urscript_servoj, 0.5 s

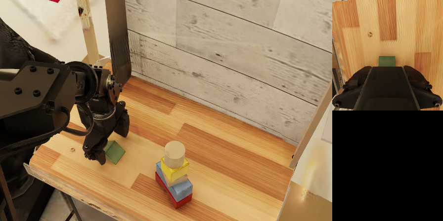R joints 16 15 35 1 40 -70, 263 75 31, -1 0 -100, 99 -10 -1, 50. Camera -12 -155 636, 51 24 -83, 43 -90 0
servoj([0.2812, 0.2644, 0.6149, 0.0261, 0.7039, -1.2220])
rq_move(6)

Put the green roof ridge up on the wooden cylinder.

servoj([0.2812, 0.2998, 0.6222, 0.0299, 0.6539, -1.2225])
rq_move(0)
